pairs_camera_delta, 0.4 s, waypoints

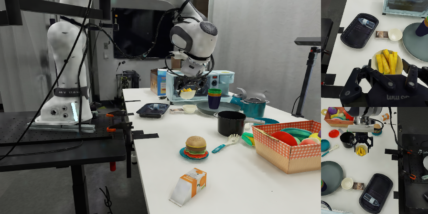R 125 -66 1014, -13 62 78, 97 -9 24, 81. Camera 348, 0 -97 -25

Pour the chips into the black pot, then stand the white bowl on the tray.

position x=+51 y=+18 z=-43 rotation rx=-2.1 ry=+0.7 rz=+1.8 grip=-39
